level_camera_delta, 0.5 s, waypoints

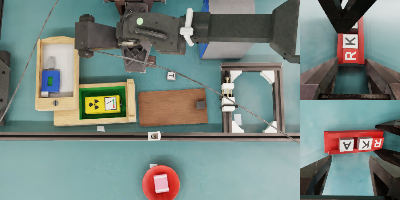R -36 760 279, -1 98 21, 4 -21 98, 49. L -46 791 337, -1 61 -79, -100 1 2, 32. Camera 804, -1 98 18, 100 1 0

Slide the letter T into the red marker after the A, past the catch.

R551493450483506492501 L500504501501500501468
